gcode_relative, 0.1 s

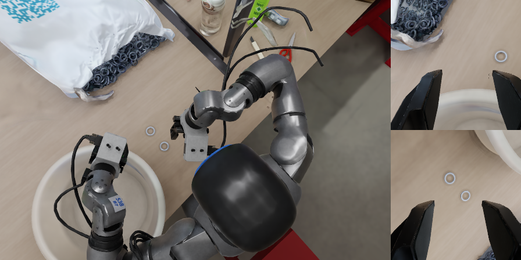R 194 10 206, 0 44 -90, 59 73 35, 41. L 291 147 210, 55 -43 -72, -80 -52 -29, 45. Camera 101 42 923, 12 -10 -99, -63 -77 0

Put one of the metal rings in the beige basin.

T1 G91 G1 X0.6 Y-25.2 Z-3.4 A0.2 B1.9 C-3.6 S41.7
T2 G91 G1 X-2.3 Y-14.8 Z-13.5 A2.7 B2.7 C-3.1 S45.9
